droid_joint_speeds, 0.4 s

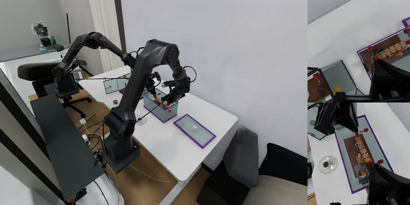R joints -1 126 -67 59 37 -116, 407 -185 118, 19 51 -84, 92 -39 -3, 9. L joints -41 137 -93 17 26 -27, 411 -45 112, 39 -22 -90, -50 -87 0, 10. Camera -149 -625 653, 55 57 -61, 72 -69 0

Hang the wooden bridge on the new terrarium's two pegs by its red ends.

[0.00, 0.00, -0.01, -0.03, 0.01, 0.03, 1.00, 0.00, 0.00, 0.00, 0.00, 0.00, 0.00, 1.00]
